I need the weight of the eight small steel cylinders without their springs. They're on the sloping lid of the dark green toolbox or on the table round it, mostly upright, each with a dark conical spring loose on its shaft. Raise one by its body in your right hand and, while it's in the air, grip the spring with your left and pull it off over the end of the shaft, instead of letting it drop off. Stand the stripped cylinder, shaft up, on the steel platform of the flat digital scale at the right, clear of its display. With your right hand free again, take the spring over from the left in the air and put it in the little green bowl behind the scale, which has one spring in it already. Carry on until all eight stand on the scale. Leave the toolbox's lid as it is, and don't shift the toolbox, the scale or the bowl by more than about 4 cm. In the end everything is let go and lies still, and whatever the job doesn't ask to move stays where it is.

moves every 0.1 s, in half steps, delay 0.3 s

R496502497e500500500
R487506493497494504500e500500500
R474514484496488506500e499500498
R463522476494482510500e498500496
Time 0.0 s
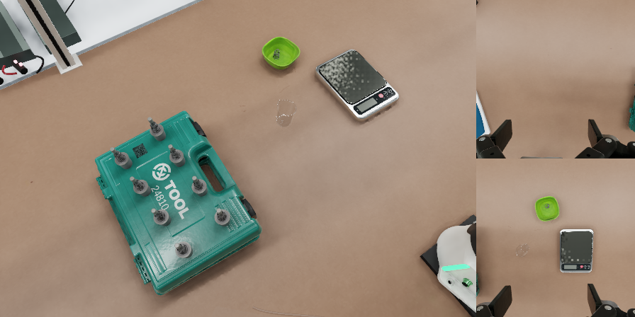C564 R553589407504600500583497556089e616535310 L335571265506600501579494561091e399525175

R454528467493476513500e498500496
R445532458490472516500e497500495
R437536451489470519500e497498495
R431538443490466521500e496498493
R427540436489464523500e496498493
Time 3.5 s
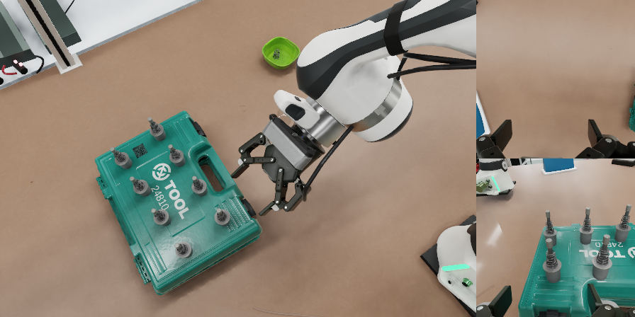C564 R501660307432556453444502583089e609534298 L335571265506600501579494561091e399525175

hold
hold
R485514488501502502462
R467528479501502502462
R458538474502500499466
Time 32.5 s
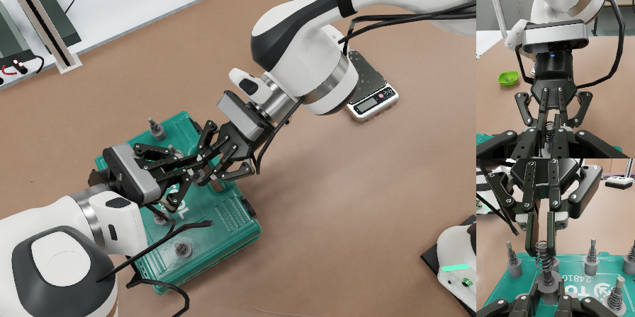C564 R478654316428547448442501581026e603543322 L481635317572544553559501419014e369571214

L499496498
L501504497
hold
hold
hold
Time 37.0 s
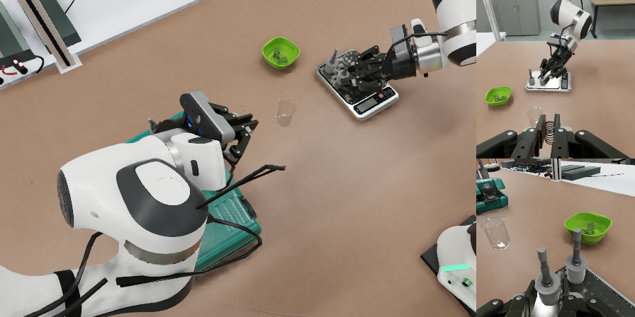C564 R568685404412547510511501599034e655557340 L507637339573546551557500418014e403567225

R508460494500492500500 L517506520
R508450494499486503500 L516506519
R517426498498482501500 L526510525
R510452497499488498500 L520504517
R492464484500488500500 L519506520
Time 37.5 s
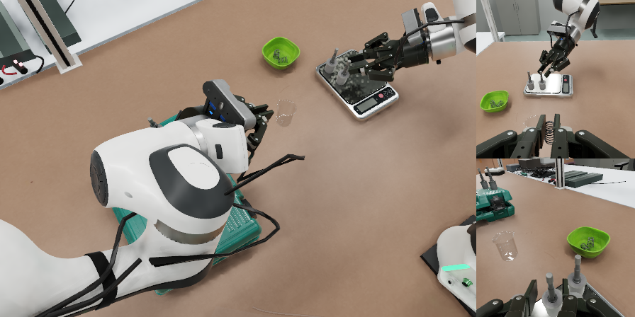C564 R571672403411546505506500600034e650548332 L514640345573546551557500418014e414569226

R483456471501482502500 L520510526498502501490
R488450472500482500500 L526510525
R477468469499484498500 L532508528
R460488457498482501500 L534510532
R455492451498480501500 L538516539
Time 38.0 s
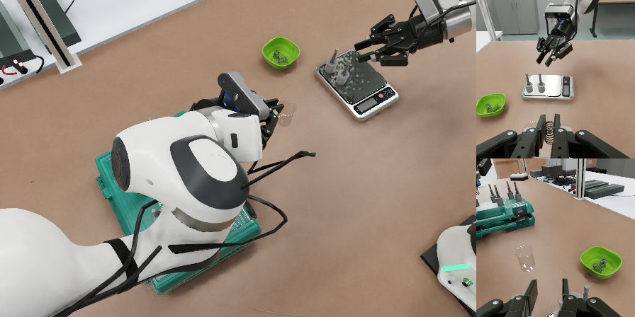C564 R569658399412546492491500600034e645543325 L520642350573547550557500418014e423572227

R455488456500482500500 L539514536
R459486454500482500500 L529508530
R458488452500482500500 L519506524
R456488453501480502500 L511504517500502500490
R456488453500482500500 L511504512
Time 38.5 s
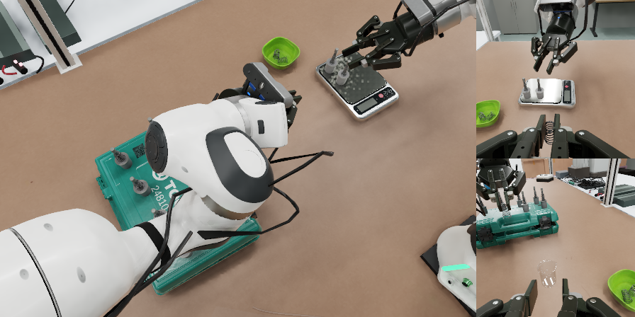C564 R558654387414545477474501597034e639540323 L529645357573547550557500418014e435579227

R457488455500482500500 L506500508
R459488454500482500500 L502500504
R477494473500488500500
R480494479500490500500
R477492476500490500500
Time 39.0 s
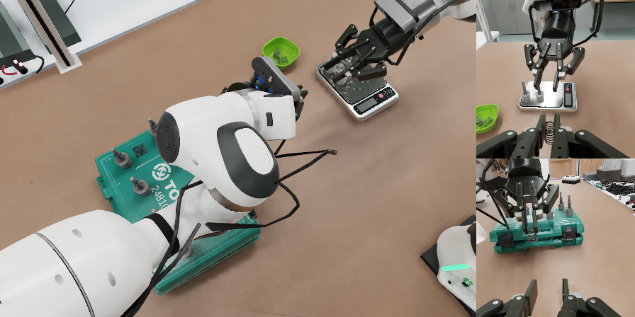C564 R546651374419544462458500591034e635539321 L532645360573547550556500417014e440584227

R469492471498488501500
R484498486500494500500
R491498491500496500500
R489496488500494500500
R483496484500492500500
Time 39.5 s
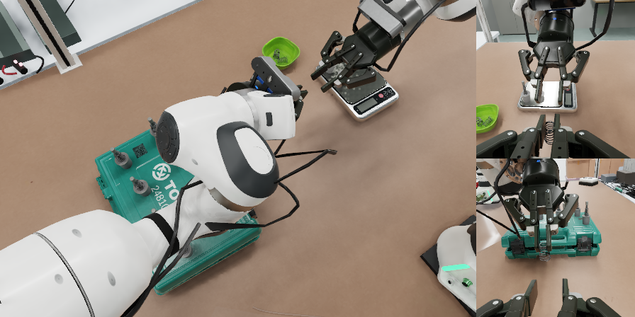C564 R540649368422544455450500587034e633539321 L531646360573547550556500417014e440584227

R488496490
R491498491498496501500
R491498491
R488498490500496500500
R492498493500496500500
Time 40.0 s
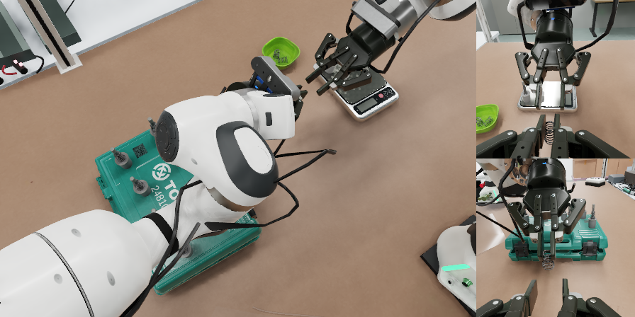C564 R537648365424544452447500585034e632539322 L531646360573547550556500417014e440584227

R495500496
hold
hold
hold
hold
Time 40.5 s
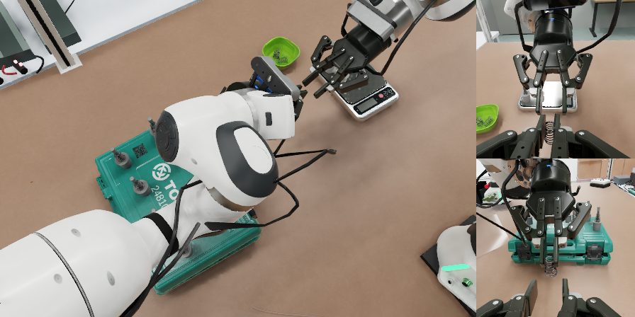C564 R536648363425543450444500583034e632539323 L531645360573547550556500417014e440584227

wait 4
R488506490
R476512483
R469518480
R470516481
R479512486
R484508490
R491506496503502501465
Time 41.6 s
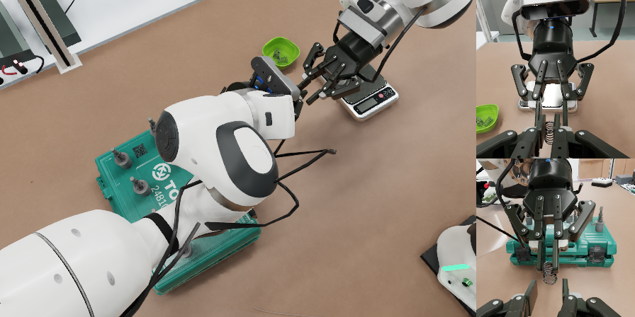C564 R531651360426543449444501583034e632540324 L531645360573547550556500417014e440584227

R492504497503502501465
R495502496502500499469
R496500497500500500479
R499498498500500500482 L502500499500500500522
R499500498500500500482 L502500499500500500522
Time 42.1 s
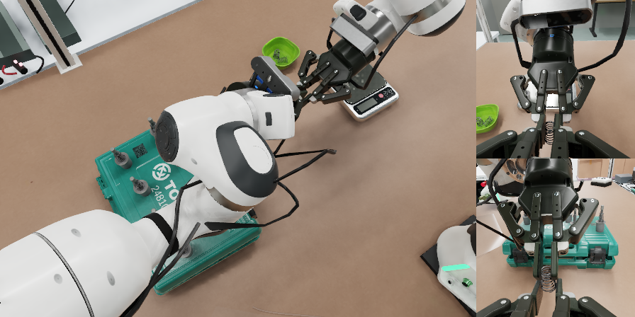C564 R528652358425544450444500583017e631541326 L531646360573547550556500417014e440584227

R504504503500500500482 L502500499500500500522
R511508508 L498500501500500500514
R520516526504506494490
R524522539508510489490
R517526552512514480490 L483500493
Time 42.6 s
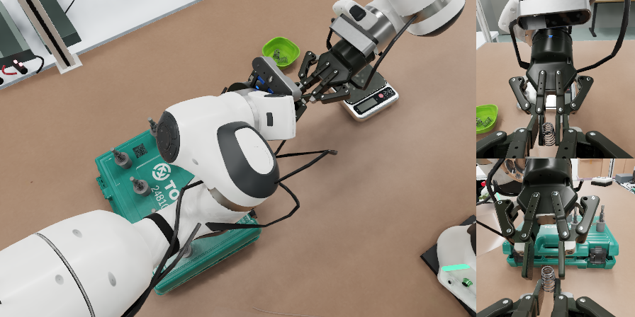C564 R529653358426544450444500583017e631541325 L531645360573547550556500417036e439583227

R509526558514518475490 L465498484
R500526563515520472490 L443494475
R501524560513520473490 L437492469
R500526563511520472490 L436496467
R501526564511520472490 L439498468500498500500
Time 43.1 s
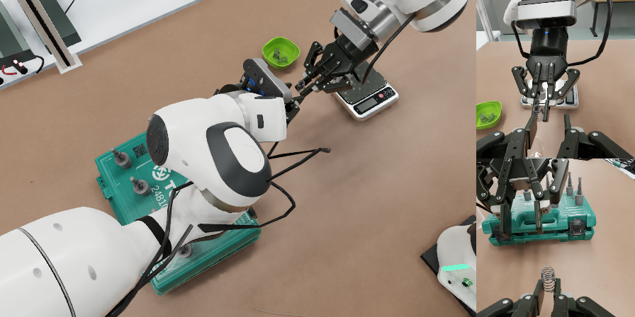C564 R533660373429562466457500590017e629540325 L525645358573547550556500417037e433579227

R500526565511520472490 L440496470
R501526564508520471490 L441494467
R501526564507520470490 L437492469
R500526565505520470490 L437492469
R500526565505520470490 L439494468
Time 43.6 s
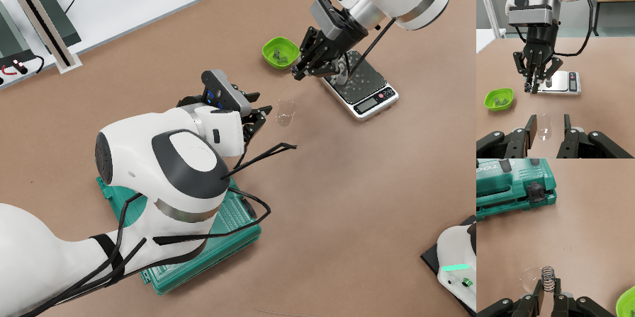C564 R533666388441579484474500596017e625541326 L510644351573547551557500418037e416571227

R501526569505518470490 L439494468
R501526569502520470490 L437494469500498500500
R502526566501520470490 L438492471
R501528564500520469490 L442494469
R500532561500520469490 L440494470
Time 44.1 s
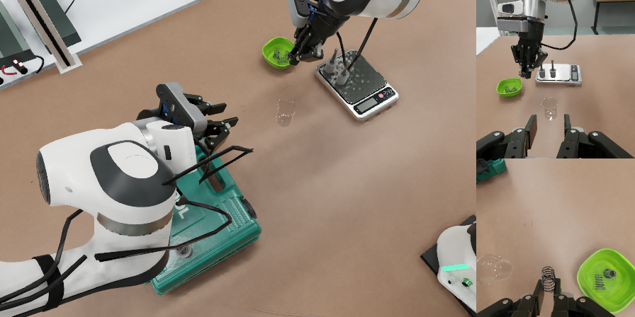C564 R533673407465594498495500600017e617547335 L491643343572547551558500418037e396567223

R499542546501516475490 L438494471
R502548535500512482490 L440492470
R506540517500506491514 L440492470
R502524508501500497509 L440492470500498500500
R500506500500500500509 L448492473
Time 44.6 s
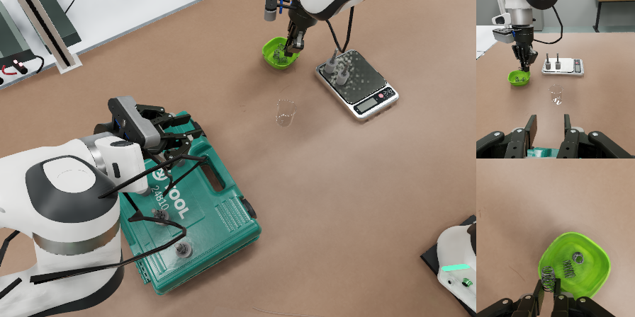C564 R533684419488599501511500599017e607556342 L475641336572547551558500419037e381564217

L457494477
R501482502 L472494485
R498464501 L482496491
R494440492500492509525 L494496496
R489436483500486518525
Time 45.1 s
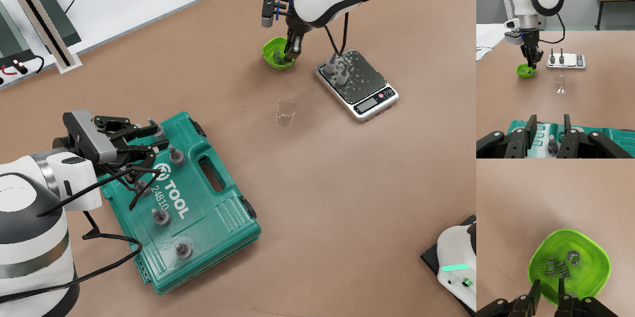C564 R534687420490599501511500599026e605559344 L463640331571547552559500419037e372561210

R495446482501486520522
R498466487500492513513
R492474488499492512500
R493474490499492512500
R499474494498494510500
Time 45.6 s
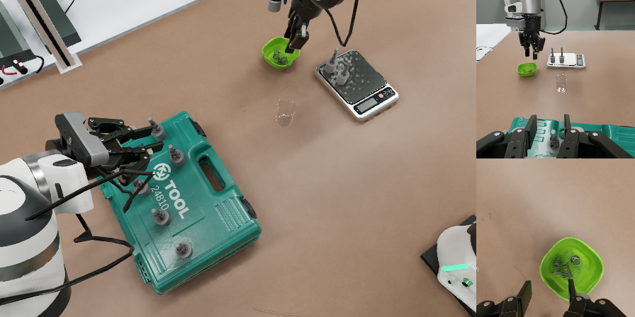C564 R532673418479598501502500600052e610552339 L461640330571547552559500419037e370561208

R499478494499494507500
R495482494499494507500
R496482493499494507500
R501482493499496507500
R499484494499496507500
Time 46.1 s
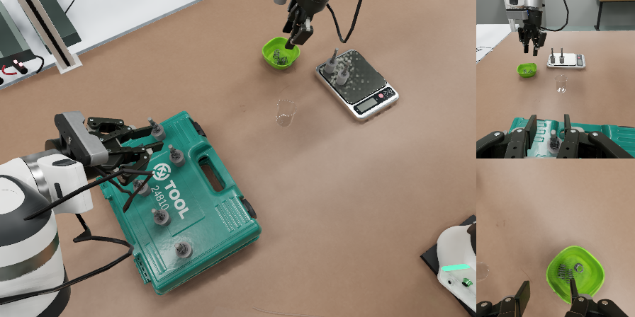C564 R530668417472596499496500600052e613550338 L461640330571547552559500419037e370561208

R499486494500496504500
R500492496
R500496496
hold
hold
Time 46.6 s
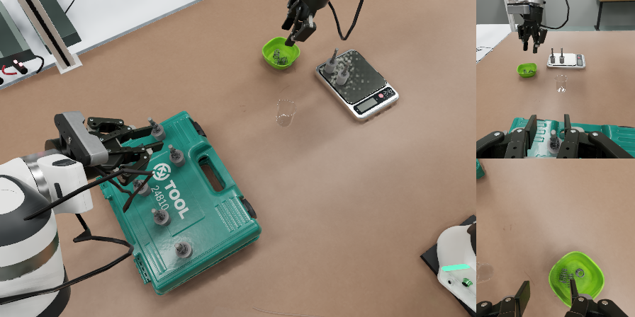C564 R529665416468595498493500600052e615549337 L461640330571547552559500419037e370561208

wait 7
R490504489497496504500e501502502
R456512457495488512500e497506508
R412524415490478521500e494512514
R379528377486472530500e490518521
R368522352484470535500e490522525
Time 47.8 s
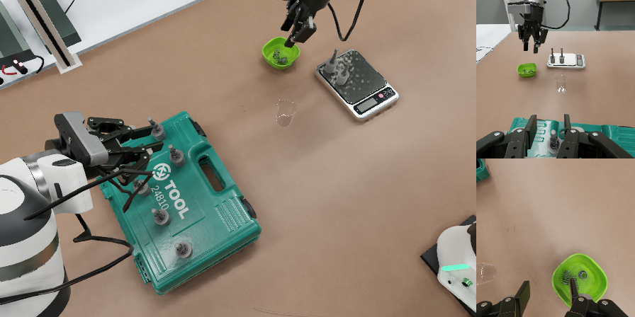C564 R526665412465593494488502599052e614550337 L461640330571547552559500419037e370561208

R370506337484468539500e495522525
R377492329485470541500e497522524
R391476334485474541500e497522524
R412468349488480538500e499520521
R436464373491484531500e503518519
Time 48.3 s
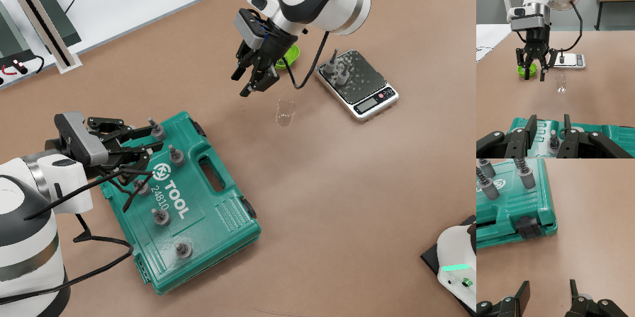C564 R492668370443576468458507590052e612554342 L461640330571547552559500419037e370561208

R456470405494490523500e503514514
R475480447497494515500e503510510
R493492486499498507500e503506505
hold
hold
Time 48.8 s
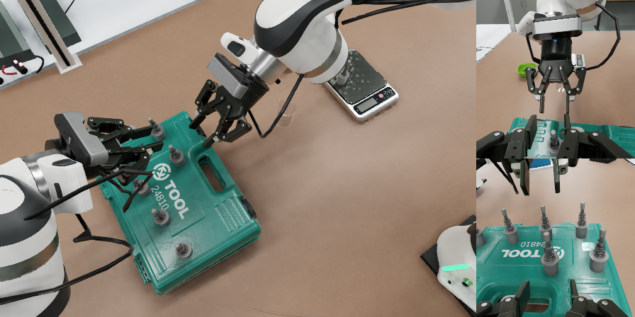C564 R476660340432557454444501583052e612558345 L461640330571547552559500419037e370561208

R496502497
hold
hold
hold
hold
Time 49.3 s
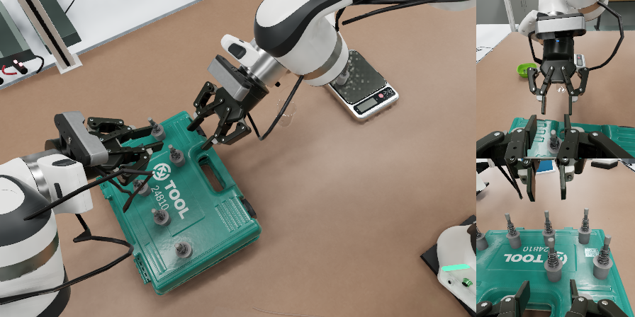C564 R476660340431556454444500583052e611558346 L461640330571547552559500419037e370561208

hold
R484516490
R467532479
R457542473499500498500
R460538475
R473522487
R481516489
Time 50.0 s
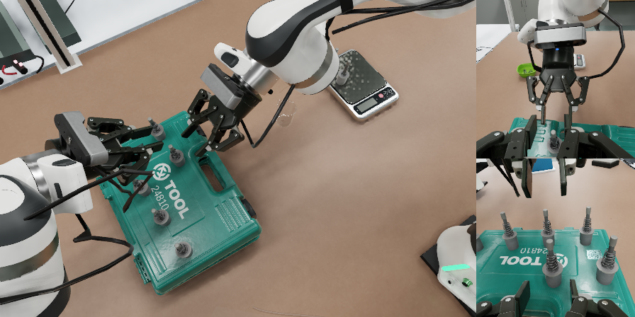C564 R471666336432556453444501583052e608562348 L461640330571547552559500419037e370561208

R488510495500500500460
R491506496500500500460
R496502500500500500460
R500500500500500500461
R501494502500500500471
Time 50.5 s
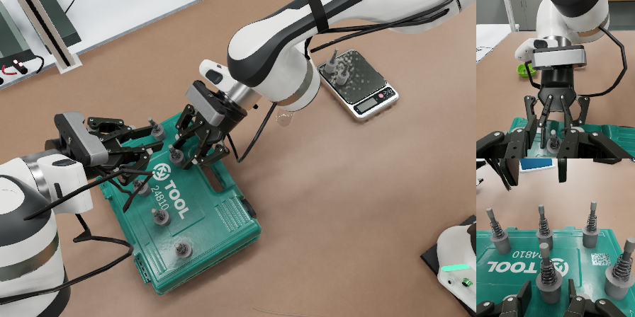C564 R466670333432556453444501583038e602567350 L461640330571547552559500419037e370561208

R500488500500500500474
R502476499498500501474
R502466499498500501474
R504452500495498507490
R504440498493496513490
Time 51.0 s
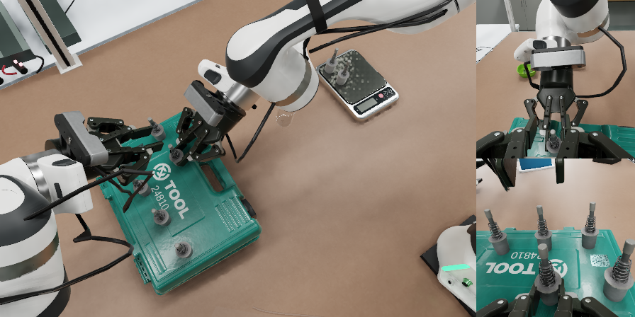C564 R465669333432556453444501583026e602566350 L461640330571547552559500419037e370561208

R504442500491494513490
R504452500493496513490
R501474497496498506490
R501490497
R500498496
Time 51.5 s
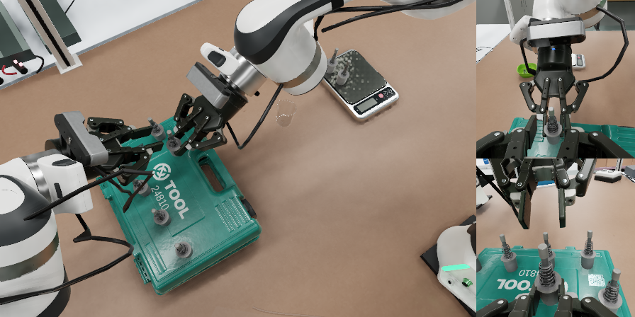C564 R466656333429548448442501581026e607564350 L461640330571547552559500419037e370561208

hold
hold
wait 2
L511508508
L523516515
L530522523502500499500
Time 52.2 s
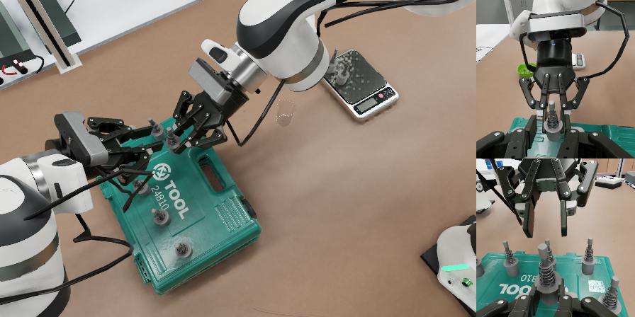C564 R466655333429547448442501581026e608564350 L461640330571547552559500419037e370561209

L529522526e507546535
L516516519
L513514512
L508506507502498499464
L509502509502498499464
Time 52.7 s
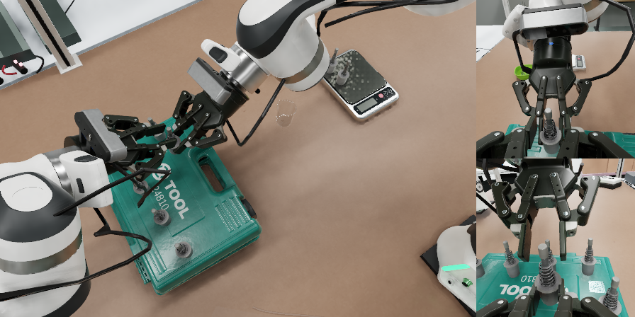C564 R466655333429547448442501581026e608564350 L467643333572546552558500419037e372566213

L503506505500500500466e508502507
L500502504500500500477e510492502
L502494504500500500485
L503492501500500500486
L500482500500500500486
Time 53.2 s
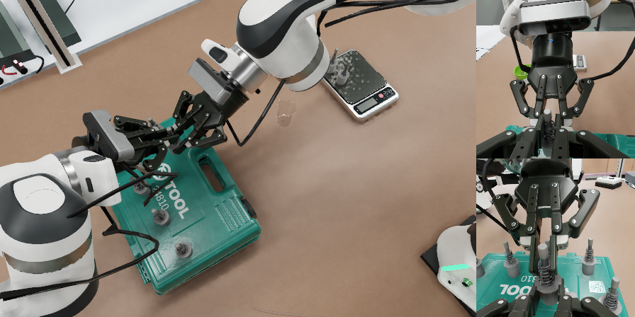C564 R466655333429547448442501581026e608564350 L468645335572546552559500419015e373569215

L498470501
L499450498
L501442497
L499446498
L499458498
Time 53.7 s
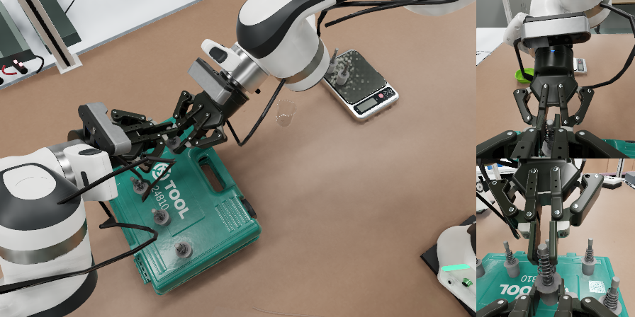C564 R466655333429547448442501581026e608564350 L469638335572545553559500419015e375563213

L499482498
hold
L500504500
hold
hold
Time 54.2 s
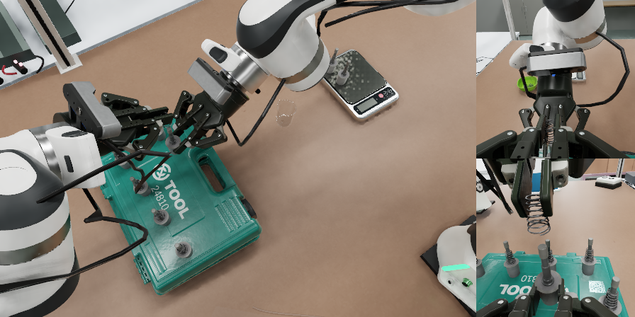C564 R466655333429547448442501581026e608564350 L469629335572545552559500419014e379553208

hold
hold
R505500506e506502504
R517500525500504500490e518498504
R534498550499508503490e537494506
R553496569499512503490e552490505
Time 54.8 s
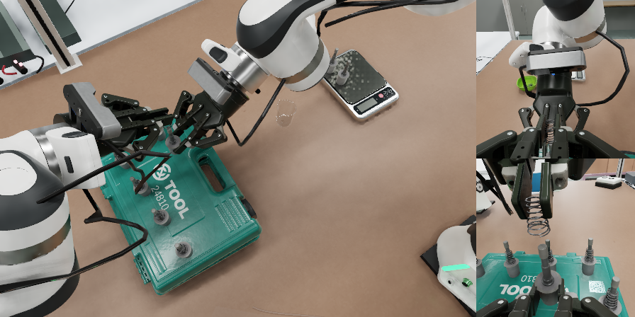C564 R466655333429547448442501581026e610564350 L469629335572545552559500419014e379554209

R569496584499514503490e566486502
R585496592501516502490e577484497
R599496598501518502490e586482492
R613498599501520502490e592480482
R626500597501522502490e595480474
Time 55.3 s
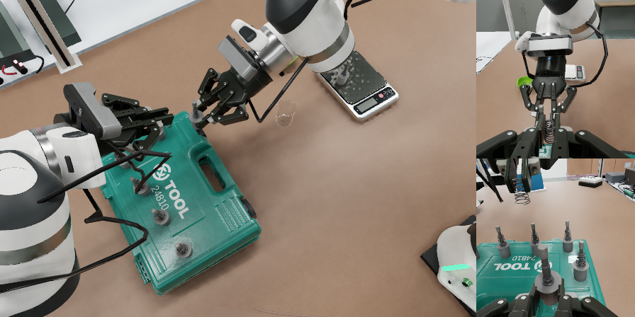C564 R481655354422546457452500588026e623561350 L469629335572545552559500419014e379554209

R636502590500524500490e595478465
R641504579500524500490e590478456
R644506568500524500490e583478447
R643508555500526500490e576478441
R641510543500526500490e567478437
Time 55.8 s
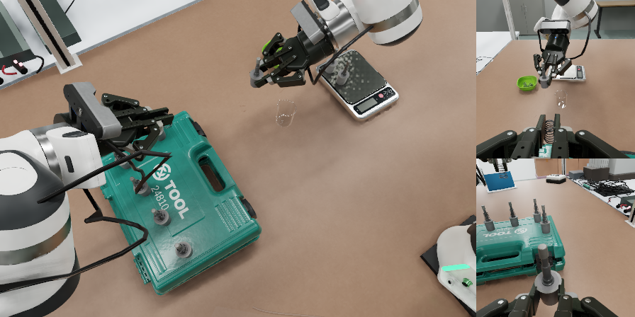C564 R515656380415546476473499596026e646557343 L469629335572545552559500419014e379554209

R632512529500524500490e557480435
R623512521500522500490e547482438
R609510512500520500490e537484441
R597510505500518500490e528484445
R580508499499516498490e518486452
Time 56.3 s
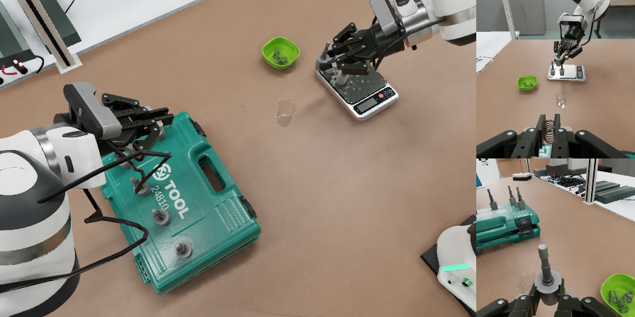C564 R553660392412547497496500600026e663551328 L469629335572545552559500419014e379554209

R563508497499512498490e513488460
R543504496500508500490e508492471
R521502498e503496485
R506498499e501498493
hold
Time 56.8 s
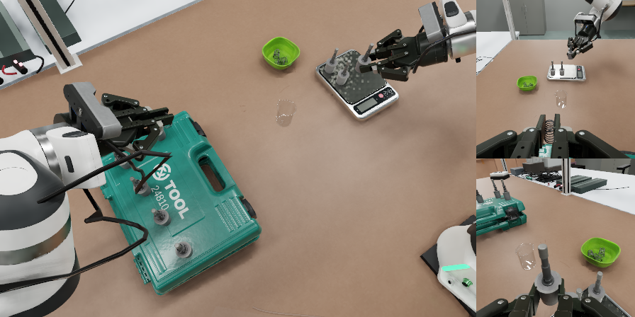C564 R574663393412547509510501599026e669549317 L469629335572545552559500419014e379554209

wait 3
R498524501 L513504504
R500552500 L525508510
R496572502 L540512518
R498572505 L545512522
R501568506 L548512523
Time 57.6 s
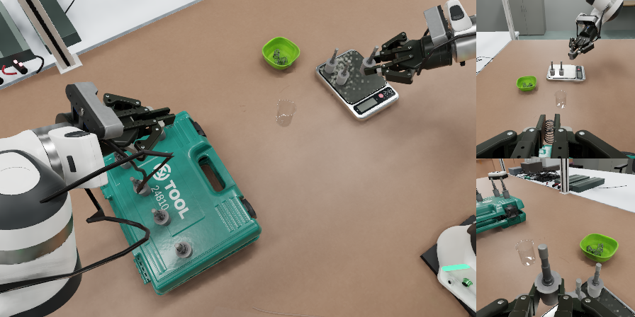C564 R575666392412547509510501599026e670550317 L470629335572545552559500419014e380554210

R499566503 L547512521500502500490
R498552501 L545512522
R499540503 L545512522
R500524504501500497514 L548512523
R498518501501500497509 L548514523
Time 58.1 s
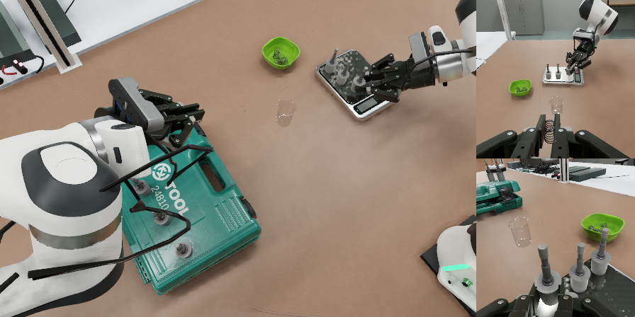C564 R574684392412547509511501599026e677563330 L484633341573546552558500418014e390559218

R496510500500500500509 L546512524
R498506501 L547512521498500501490e553510516
R503494501 L547512521e556510512
R504482498 L548510523
R509458495 L546510524
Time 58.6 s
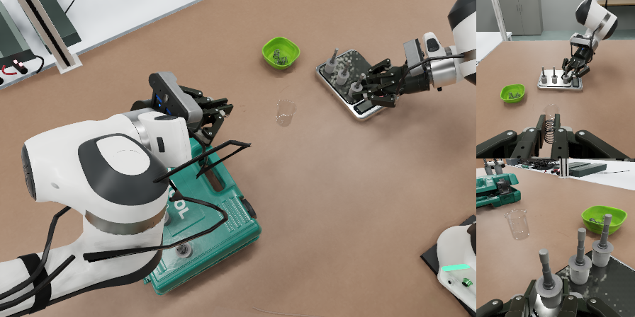C564 R574687393413548509511501599034e677566332 L495636345573546551558500418014e400563223

R511440495 L546512524500502500490
R513430495500494500500 L539510520
R512430494500486500500 L533508517
R513434495500484500500 L530508514
R499434489500482500500 L533508517
